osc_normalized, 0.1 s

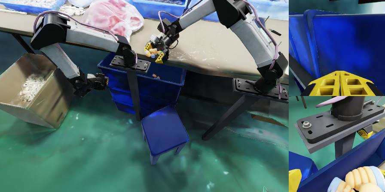R 96 217 11, -76 53 -37, 58 82 0, 94. L -24 492 -152, 74 -1 -67, 67 0 74, 0. Camera -493 54 501, 53 20 -82, 31 -95 -3

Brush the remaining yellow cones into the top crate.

[-0.042, -0.021, 0.000, 0.003, -0.001, -0.043, -0.99, 0.000, 0.000, 0.000, 0.000, 0.000, 0.000, 1.00]
